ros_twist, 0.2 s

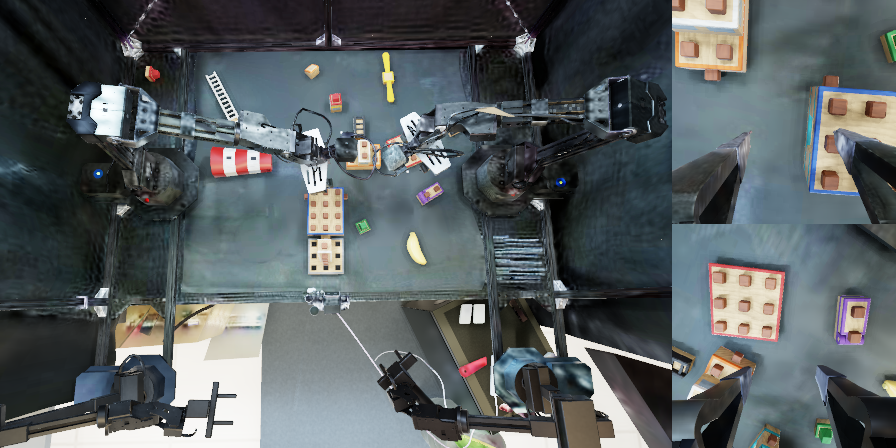R 30 -215 127, 1 4 -100, -87 -50 -3, 53. L -4 4 111, 1 -39 -92, -99 -10 4, 55. Camera -310 -5 1035, 19 -1 -98, -1 -100 1

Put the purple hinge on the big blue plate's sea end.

right_twist: {linear: {x: 0.001, y: 0.001, z: -0.033}, angular: {x: -0.02, y: 0.00, z: -0.01}}
right_gripper: {position: 0.054}
left_twist: {linear: {x: 0.001, y: 0.000, z: 0.002}, angular: {x: 0.00, y: 0.00, z: 0.00}}
left_gripper: {position: 0.054}
